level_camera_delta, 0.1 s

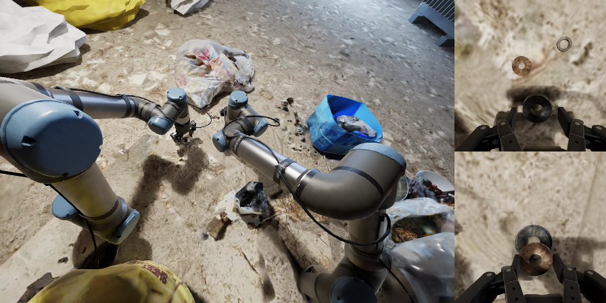R 93 806 511, 0 100 0, 97 0 23, 55. L -144 821 517, 0 100 0, 73 0 68, 68. Camera 850, 9 87 48, 99 -10 0

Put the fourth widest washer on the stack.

R495502502500501500490 L500500500500500500501
